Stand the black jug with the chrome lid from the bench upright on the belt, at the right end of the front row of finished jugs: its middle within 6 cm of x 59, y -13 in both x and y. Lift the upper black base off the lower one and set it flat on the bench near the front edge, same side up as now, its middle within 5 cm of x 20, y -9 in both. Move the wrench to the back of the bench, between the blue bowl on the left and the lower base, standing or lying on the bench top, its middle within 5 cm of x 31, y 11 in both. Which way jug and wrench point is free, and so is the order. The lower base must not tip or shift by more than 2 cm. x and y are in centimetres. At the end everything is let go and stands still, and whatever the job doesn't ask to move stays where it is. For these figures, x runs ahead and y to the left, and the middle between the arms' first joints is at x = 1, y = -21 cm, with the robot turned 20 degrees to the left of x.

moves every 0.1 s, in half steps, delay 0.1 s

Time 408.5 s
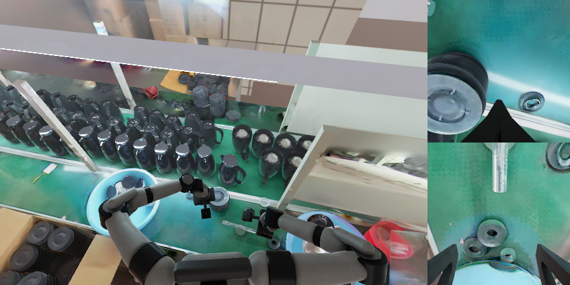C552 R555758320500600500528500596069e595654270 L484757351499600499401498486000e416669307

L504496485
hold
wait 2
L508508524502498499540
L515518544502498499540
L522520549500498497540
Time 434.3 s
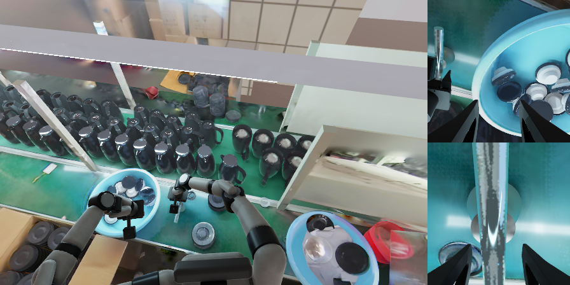C552 R448783364499600500401499511044e517687327 L413728327497598517401500485035e403648245

R501382484
R508384491
R510430500
R508476501
R509504498
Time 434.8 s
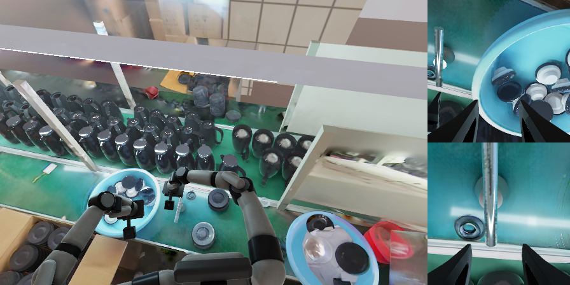C552 R447760361499600501401498510044e523673328 L413728327497598517401500485035e403648245

R508506497
R506504495
R506504495
R505504496
R503504498
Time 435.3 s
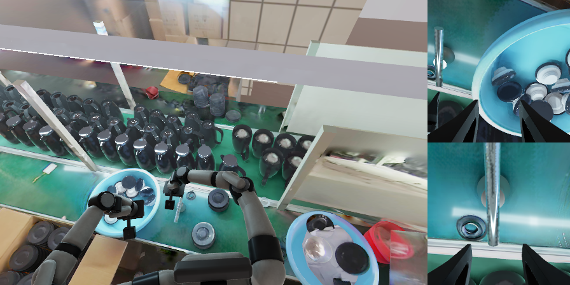C552 R447760362499600501401499511044e523673328 L413728327497598517401500485035e403648245

hold
hold
hold
hold
hold
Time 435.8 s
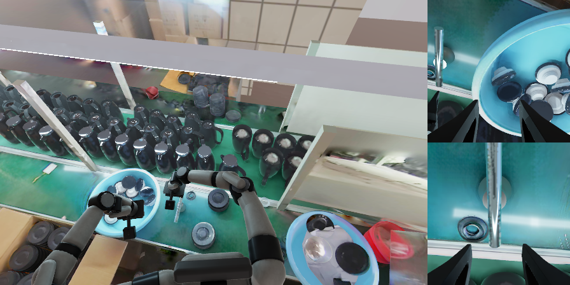C552 R448761361499600500401499511044e523673328 L413728327497598517401500485035e403648245

hold
hold
hold
hold
hold
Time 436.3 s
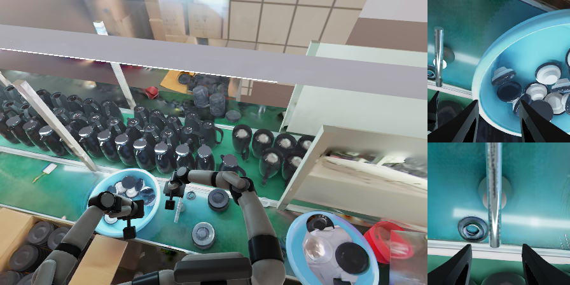C552 R448761361499600500401499511044e523673328 L413728327497598517401500485035e403648245

hold
hold
hold
hold
hold
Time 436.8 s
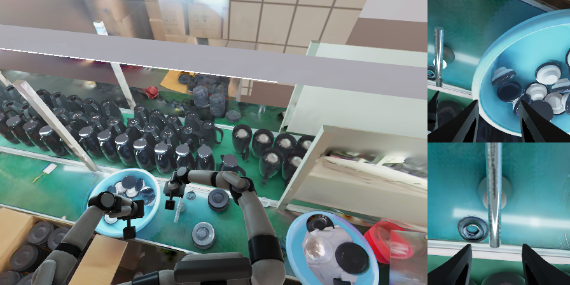C552 R448761361499600500401499511044e523673328 L413728327497598517401500485035e403648245

done
